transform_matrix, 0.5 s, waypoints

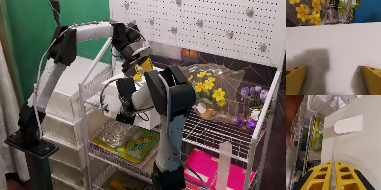R 241 28 114, 57 57 -59, 68 8 73, 2. L 437 59 187, 0 -75 -66, -99 -8 9, 94. Camera -708 -653 834, 74 47 -49, 53 -85 -1
right matrix: -0.467 0.676 0.570 0.241 0.817 0.083 0.571 0.028 0.339 0.732 -0.591 0.114; gripper: 0.002
left matrix: 0.121 -0.993 0.001 0.437 -0.656 -0.080 -0.751 0.059 0.745 0.091 -0.661 0.187; gripper: 0.094

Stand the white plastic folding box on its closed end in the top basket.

right matrix: -0.308 0.889 0.340 0.232 0.773 0.025 0.634 -0.102 0.555 0.458 -0.694 0.145
left matrix: 0.035 -0.997 0.063 0.434 -0.717 -0.069 -0.694 0.107 0.697 -0.020 -0.717 0.221
